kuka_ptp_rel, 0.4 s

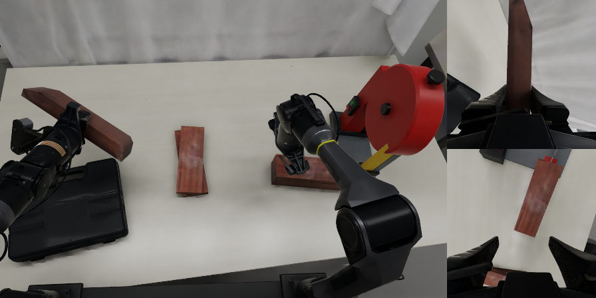R joints 15 101 -73 -13 66 96, 338 -261 150, 9 -20 -98, -97 -24 -4, 99. L joints -10 77 -39 10 0 -85, 376 234 220, 83 -14 -54, 47 -34 81, 40. Camera -9 -7 869, 44 -11 -89, -5 -99 10

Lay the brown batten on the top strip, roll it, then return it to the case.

R: PTP_REL {A1 10.10, A2 3.98, A3 -4.53, A4 0.52, A5 -1.33, A6 -14.56}
L: PTP_REL {A1 3.78, A2 -5.61, A3 2.76, A4 -6.17, A5 21.17, A6 25.29}
L: GRIP(19.7)
